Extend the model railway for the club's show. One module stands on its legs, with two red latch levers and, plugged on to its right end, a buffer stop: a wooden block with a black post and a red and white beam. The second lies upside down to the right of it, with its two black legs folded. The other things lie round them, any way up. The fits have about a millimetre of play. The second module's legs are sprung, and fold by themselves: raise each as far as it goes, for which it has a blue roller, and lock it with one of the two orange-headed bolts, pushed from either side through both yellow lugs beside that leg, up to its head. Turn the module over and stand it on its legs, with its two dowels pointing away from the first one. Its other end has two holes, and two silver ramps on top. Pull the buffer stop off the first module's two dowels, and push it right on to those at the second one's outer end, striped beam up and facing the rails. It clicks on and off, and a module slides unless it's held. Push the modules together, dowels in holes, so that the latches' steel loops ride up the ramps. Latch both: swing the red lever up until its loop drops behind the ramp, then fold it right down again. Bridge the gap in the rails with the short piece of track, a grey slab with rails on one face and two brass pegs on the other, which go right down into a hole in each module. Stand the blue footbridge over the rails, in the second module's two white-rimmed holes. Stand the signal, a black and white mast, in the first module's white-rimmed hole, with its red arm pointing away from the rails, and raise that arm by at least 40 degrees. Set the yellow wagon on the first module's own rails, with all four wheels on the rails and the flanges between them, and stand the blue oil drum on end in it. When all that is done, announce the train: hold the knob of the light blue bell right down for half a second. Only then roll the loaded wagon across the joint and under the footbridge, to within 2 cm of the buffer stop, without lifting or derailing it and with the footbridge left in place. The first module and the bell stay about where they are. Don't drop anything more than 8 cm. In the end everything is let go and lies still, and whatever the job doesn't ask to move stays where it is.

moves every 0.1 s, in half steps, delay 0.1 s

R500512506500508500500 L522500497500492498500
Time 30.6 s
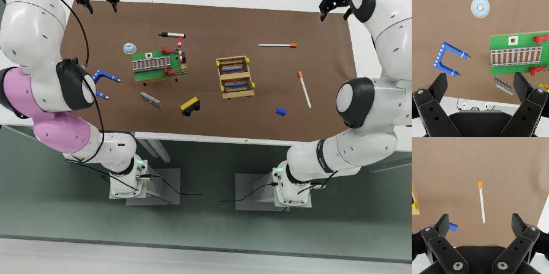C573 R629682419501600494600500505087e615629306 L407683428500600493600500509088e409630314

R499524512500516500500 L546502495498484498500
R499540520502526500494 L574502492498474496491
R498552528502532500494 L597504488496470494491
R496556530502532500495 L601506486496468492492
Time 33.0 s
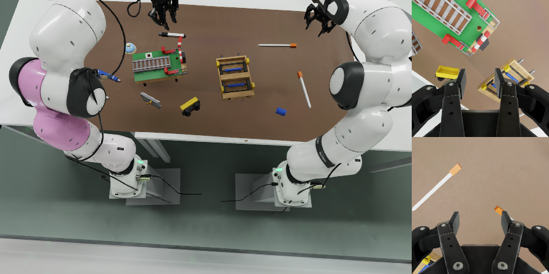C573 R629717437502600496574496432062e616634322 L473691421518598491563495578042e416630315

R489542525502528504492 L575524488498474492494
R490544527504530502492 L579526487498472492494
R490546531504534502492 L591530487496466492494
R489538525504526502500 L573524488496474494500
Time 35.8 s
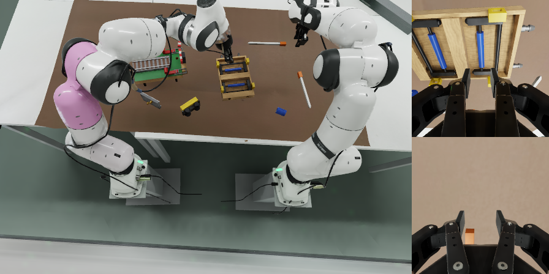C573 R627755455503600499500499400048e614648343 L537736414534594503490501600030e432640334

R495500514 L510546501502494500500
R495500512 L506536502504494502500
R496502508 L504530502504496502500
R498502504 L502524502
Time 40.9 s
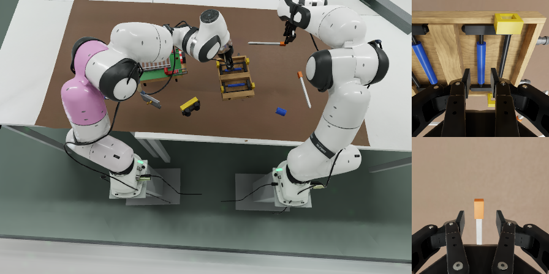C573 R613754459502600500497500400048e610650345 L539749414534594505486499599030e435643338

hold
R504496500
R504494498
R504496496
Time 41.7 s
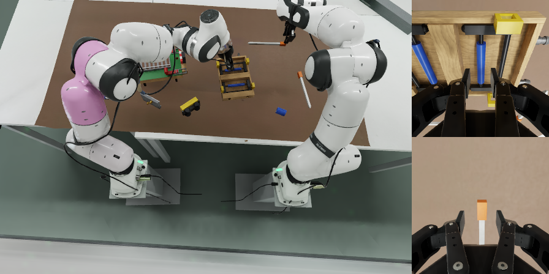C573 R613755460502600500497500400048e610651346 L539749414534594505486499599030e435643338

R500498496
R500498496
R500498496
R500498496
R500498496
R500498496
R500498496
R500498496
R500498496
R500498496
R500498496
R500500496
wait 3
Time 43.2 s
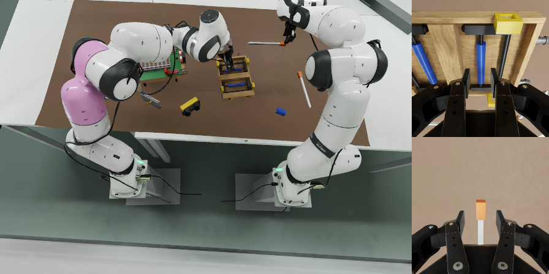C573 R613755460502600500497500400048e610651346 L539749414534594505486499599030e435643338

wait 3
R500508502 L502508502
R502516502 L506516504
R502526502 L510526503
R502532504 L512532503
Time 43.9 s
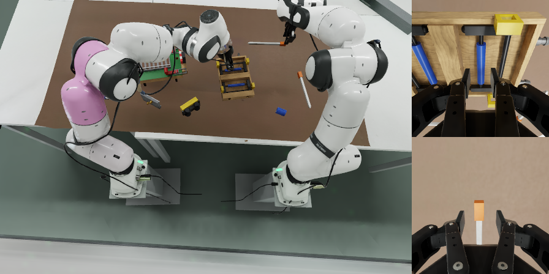C573 R613755459502600499497499400048e610651346 L539749414533594506486499599030e435643338

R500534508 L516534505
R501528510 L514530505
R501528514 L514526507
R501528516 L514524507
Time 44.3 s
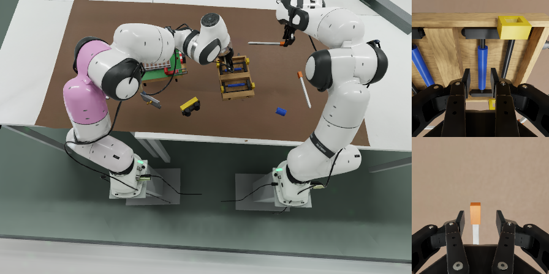C573 R613758458502600499497499400048e610651346 L539753414533594506486499599030e436644339

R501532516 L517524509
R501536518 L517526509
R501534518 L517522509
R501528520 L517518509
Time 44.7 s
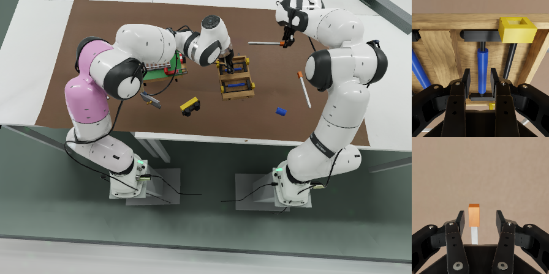C573 R613760457502600499497499400048e610651346 L540755414533594506486499599030e437645340

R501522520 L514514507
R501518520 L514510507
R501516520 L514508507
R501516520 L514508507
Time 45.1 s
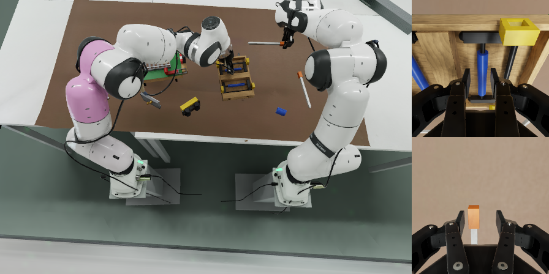C573 R613761457502600499497499400048e610652347 L540756414533594506486499599030e437646341

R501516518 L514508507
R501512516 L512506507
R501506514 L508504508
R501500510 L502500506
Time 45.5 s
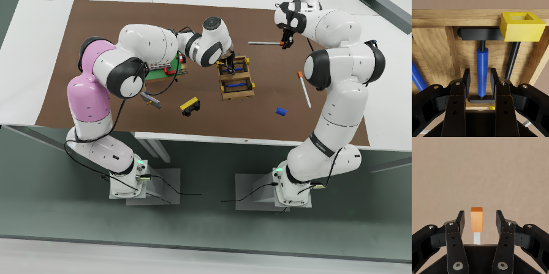C573 R613764459503600500497500400048e610653348 L542757414534594505486499599030e438647342

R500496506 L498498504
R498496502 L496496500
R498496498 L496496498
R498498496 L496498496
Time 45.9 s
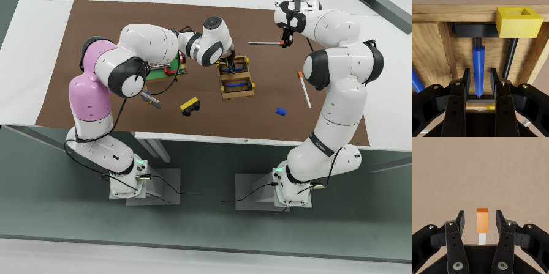C573 R613764460503600501497501400048e610654349 L542757415534594506486499599030e439648342

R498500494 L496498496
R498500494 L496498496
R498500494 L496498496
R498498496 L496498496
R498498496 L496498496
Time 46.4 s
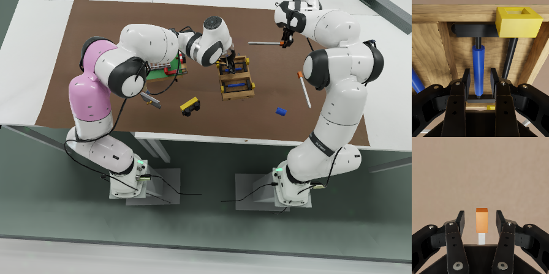C573 R613764460503600500497500400048e610654349 L542757415534594506486499599030e439648342

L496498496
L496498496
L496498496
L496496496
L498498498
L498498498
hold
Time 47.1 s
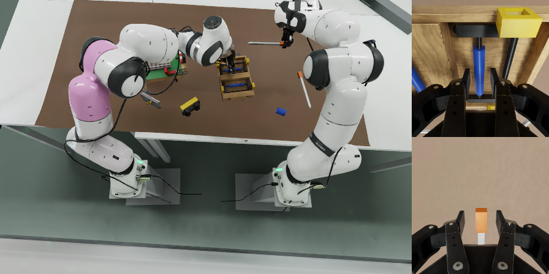C573 R613764460503600500497500400048e610654349 L542757415534594505486499599030e439647342

hold
hold
R500498498500498500460 L498502498500500500470
R500498498500498500460 L498502498500500500470
R500498498500500500460 L498502498500500500471
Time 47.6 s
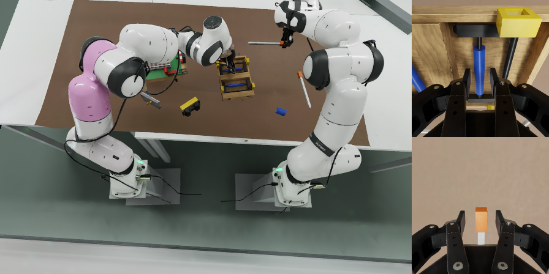C573 R613764460502600500497500400039e610654349 L542757415534594505486499599022e439647342

R500498498500500500469 L498500500500500500487
R500498498500500500483 L498500500500500500487
R500498498500500500483 L498500500500500500487
R500498498500500500483
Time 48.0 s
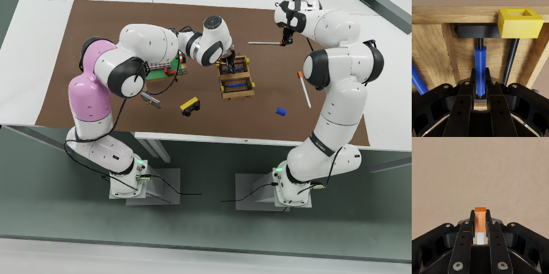C573 R613763460502600500497500400016e610654348 L542757415534594505486499599013e438647342

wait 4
R500482498 L498494500
R500464498 L498486500
R501444486500498500490 L498480502
R503430474502496500490 L498476504
R505446446502490500490 L498476504
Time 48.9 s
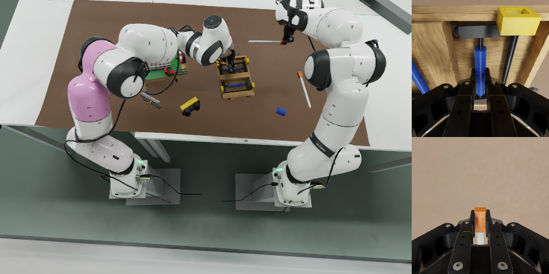C573 R613759459502600500498500400016e610651346 L542756415534594506486499599013e438647342

R505470420500486500490 L498478506
R507492405500486500490 L498482506
R508502397500486500490 L501482510
R508504397504484500490 L501482512
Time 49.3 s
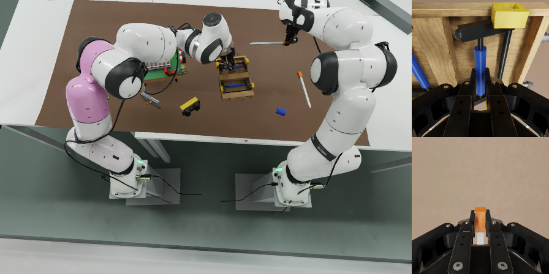C573 R613753450501600499504499400016e611645339 L541753416533594506486498599013e437646340

R507502413504486500490 L503484512
R508500421504488500490 L505482516
R506498432504488500490 L505482520
R507498454506492498490 L507484518
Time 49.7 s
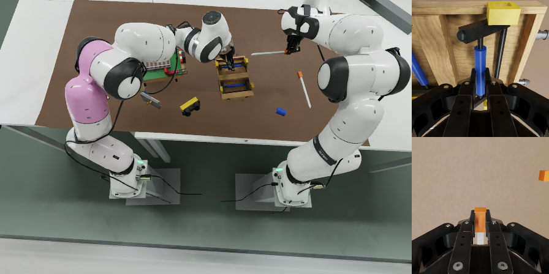C573 R613753437499600498511498401016e611638330 L540751416533594507486498599013e437645340

R507500476506494498490 L507484522
R508500492506498498490 L507484524
R506502502506498498490 L506484528
R506502506506498498490 L506486530
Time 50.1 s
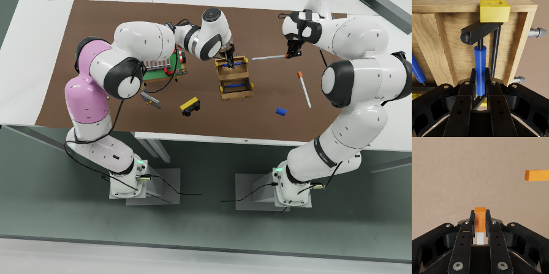C573 R613753432499600498513498401016e612636325 L540750418533594507485498599013e437645340

R506502506 L508490532
R506500504 L510496533
R506500500 L512498533
R506498500 L514502535498504496490
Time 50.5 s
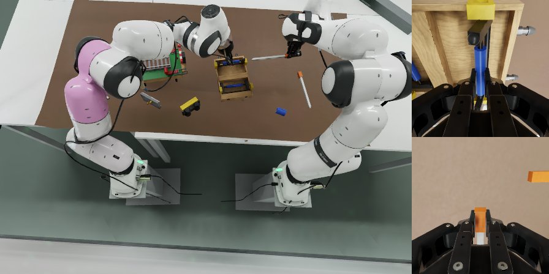C573 R613753433499600500513500401016e612636325 L538748421532594507485498599013e436645341

R506496498 L518504533498504496490
R506498500 L518504533496504496490
R504498500 L518504535496504496490
L518504533498504496490
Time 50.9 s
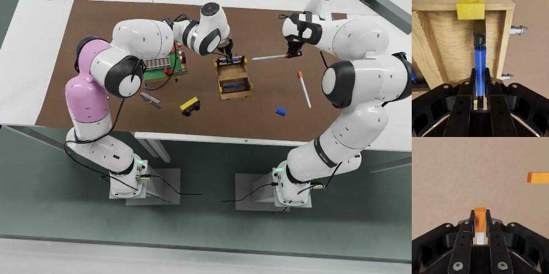C573 R614753433499600501514501401016e612635325 L538748423532595507485498599013e436646341

L518504529498504496490
L519504525498502496490
L519504521498502496490
L519504521498502496490
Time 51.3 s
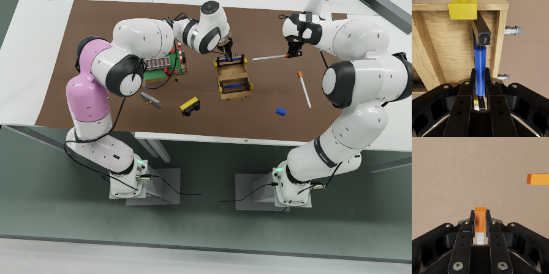C573 R614753433500600501514501401016e612635325 L538748424532595506485498599013e437647342

L519504521498502496490
L519504519
L517504517
L513504511
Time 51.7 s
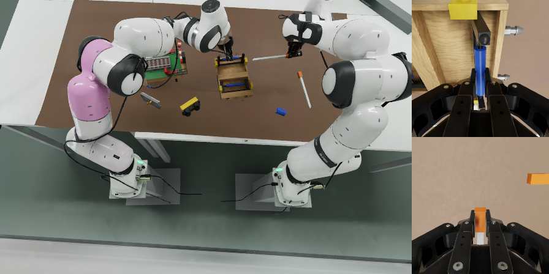C573 R614753433500600501514501401016e612635325 L539748426532594506486499599013e437648344

L508504504
L506504498
L504504494
L502504492
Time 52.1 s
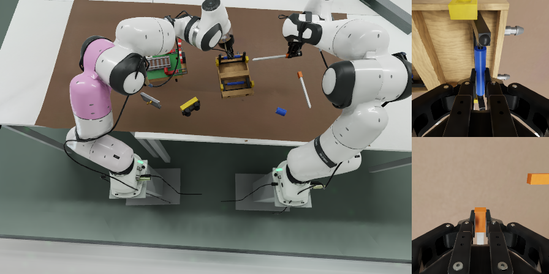C573 R614753433500600501514501401016e612635325 L540748428533594506486499599013e438649345

L502504492
R494502500 L502504492
R488500501 L502504492
R482500501 L502504492
R480500501 L502504492
R484500503 L502504492
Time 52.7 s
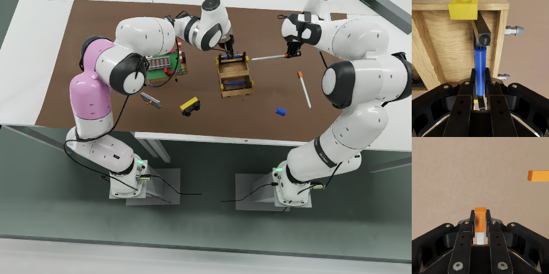C573 R612753432500600501514501401016e612635325 L540748428533594506486499599013e438649345

R484500503 L502504492
R484500503498500498490 L502504492
R486500503 L502504492
R488498503 L502504492
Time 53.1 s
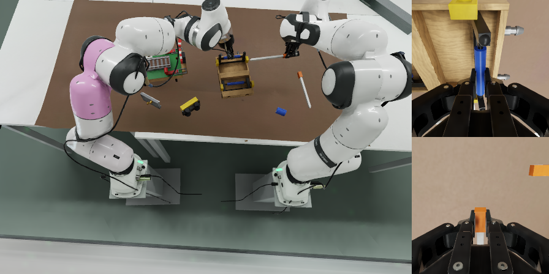C573 R611753432500600501514501401016e612635325 L540748428533594506486499599013e438649345

R492498504 L502504492
R494498504 L502504492
R496498504 L502504492
R496498504 L502504492
R496498504 L502504492
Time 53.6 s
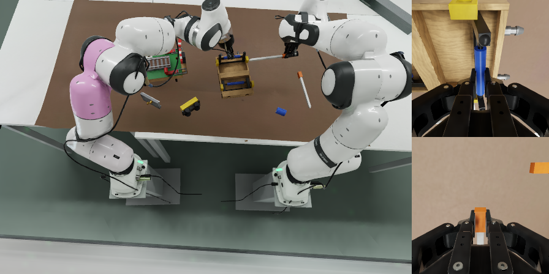C573 R610753432500600501514501401016e611635325 L540748428533594506486499599013e438649345

R498500504 L502504492
R502500504 L502504492
R504502504 L502504492
R504504504 L502504492
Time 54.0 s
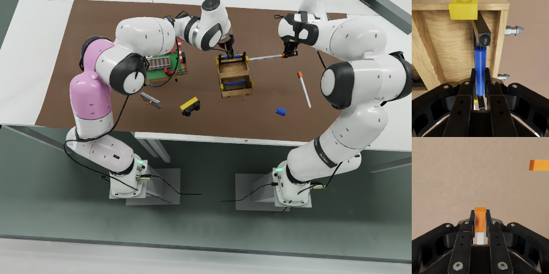C573 R609752432500600500514500401016e611635325 L540748428533594506486499599013e438649345

R502506504 L502504492
R500506504 L502504492
R500506504 L502504492
R500504504 L502504492
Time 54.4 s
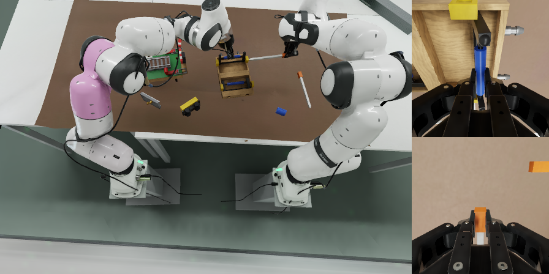C573 R609752432500600500514500401016e611635325 L540748428533594506486499599013e438649345

L502504492
L502504492
L502504492
L502504492
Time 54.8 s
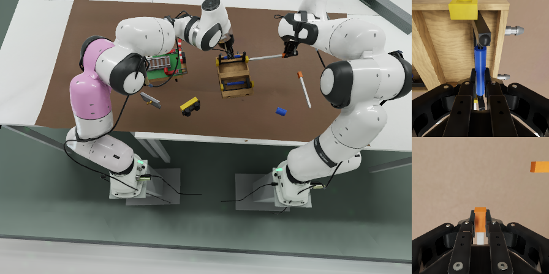C573 R609753433500600500514500401016e611636325 L540748428533594506486499599013e438649345

L502504492
R494500498 L502504492
R488500497 L502504492
R484498497 L502504492
R482498495 L502504492
R480498495 L502504492
R482498495 L502504492
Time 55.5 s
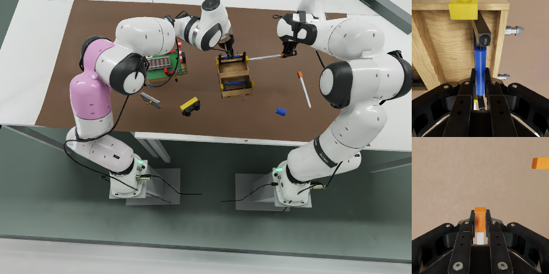C573 R608753433500600500515500401016e610636325 L540748428533594506486499599013e438649345

R482498493 L502504492
R480498493 L502504492
R482498493 L502504492
R480498493 L502504492
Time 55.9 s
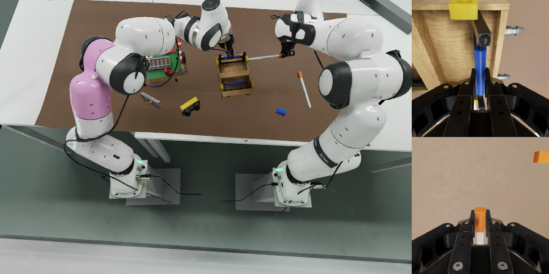C573 R605753433500600500515500401016e610636325 L540748428533594506486499599013e438649345

R477498491 L502504492
R479498491 L502504492
R475498491 L502504492
R473496492 L502504492
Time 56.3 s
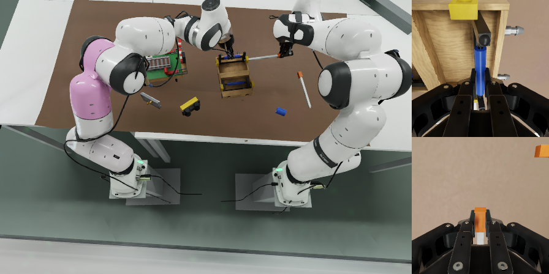C573 R603753433501600500515500401016e609636325 L540748428533594506486499599013e438649345

R475496491 L502504492
R475496491 L502504492
R475496489 L502504492
R475496489 L502504492
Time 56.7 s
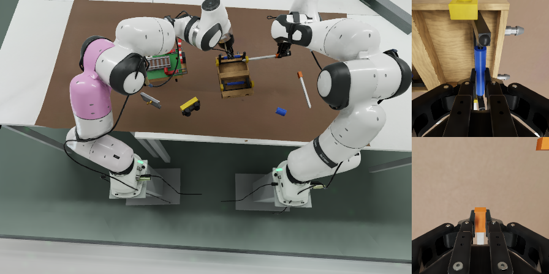C573 R601753432501600500515500401016e609636325 L540748428533594506486499599013e438649345

R475496489 L502504492
R473496490 L502504492
R475496489 L502504492
R475496489 L502504492
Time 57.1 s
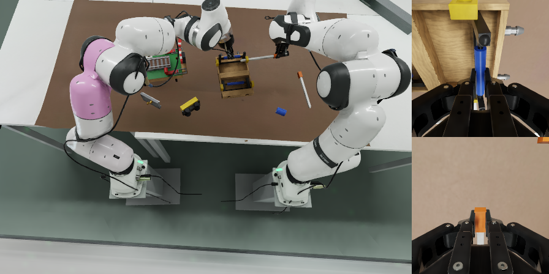C573 R598753432501600500515499401016e608636325 L540748428533594506486499599013e438649345

R475494489 L502504492
R475494489 L502504492
R475494489 L502504492
R473494490 L502504492
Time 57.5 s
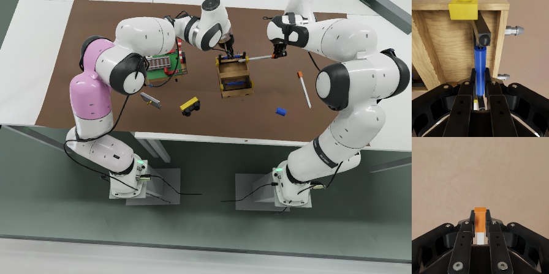C573 R596753432501600499515499401016e608636325 L540748428533594506486499599013e438649345

R475494489 L502504492
R475494489 L502504492
R475494489 L502504492
R477494489 L502504492
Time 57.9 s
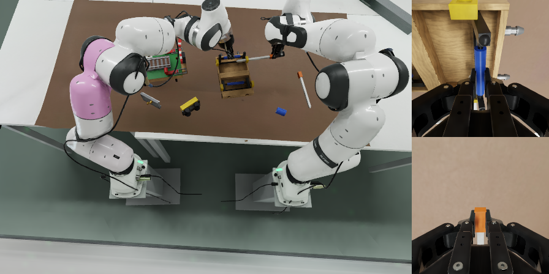C573 R593753431501600499515499401016e607636325 L540748428534594506486499599013e438649345

R475494489 L502504492
R473494490 L502504492
R475494489 L502504492
R475494489 L502504492
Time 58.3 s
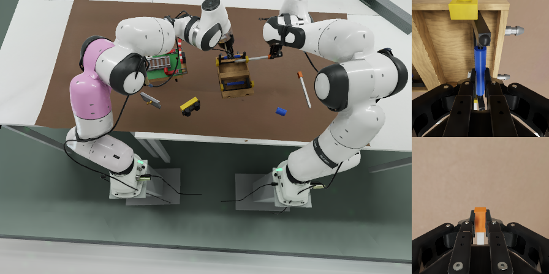C573 R591753431501600499515499401016e607636325 L540748428534594506486499599013e438649345

R475494491 L502504492
R477494491 L502504492
R475494491 L502504492
R475494491 L502504492
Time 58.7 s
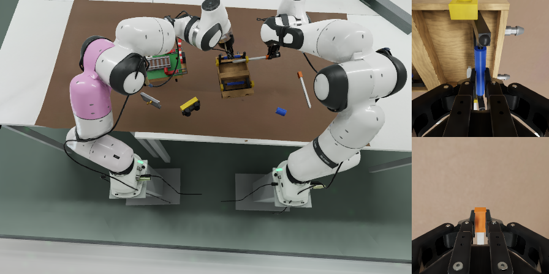C573 R588753431501600499515499401016e606636325 L540748428534594506486499599013e438649345

R477494491 L502504492
R475494491 L502504492
R475494491 L502504492
R477494491 L502504492
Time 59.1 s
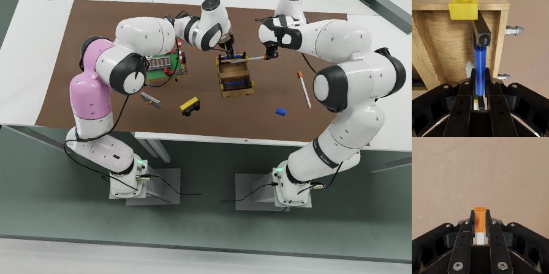C573 R586753430501600499515499401016e606636325 L540748428534594506486499599013e438649345

R475494491 L502504492
R476494493 L502504492
R478494493 L502504492
R478494493 L502504492
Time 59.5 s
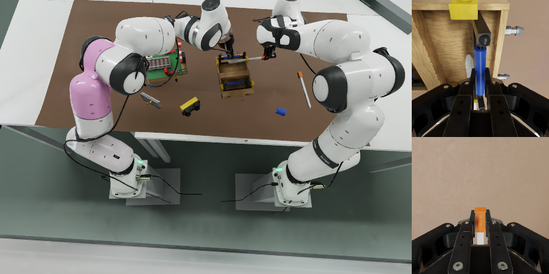C573 R583753430501600499515499401016e605636325 L540748428534594505486499599013e438649345

R476494493 L502504492
R478494493 L502504492
R476496493 L502504492
R476496495 L502504492
